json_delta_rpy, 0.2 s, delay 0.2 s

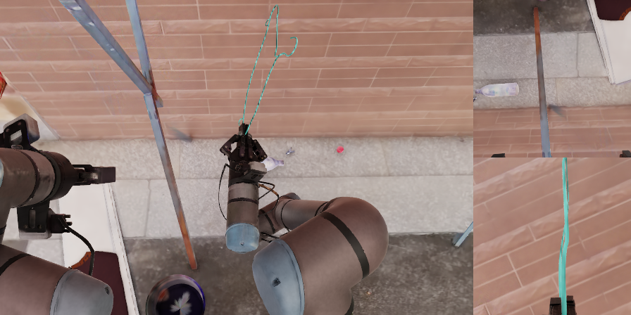R 612 58 833, 100 -1 2, 0 -91 -42, 5. L 376 361 1038, 48 -1 -88, 1 100 -1, 88. Camera 82 73 1631, 49 0 -87, 1 -100 0

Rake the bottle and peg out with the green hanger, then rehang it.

{"right": {"position": {"x": 26.6, "y": -5.1, "z": -38.9}, "rotation": {"roll": 7.3, "pitch": 7.6, "yaw": -0.9}, "grip": 0.00}}
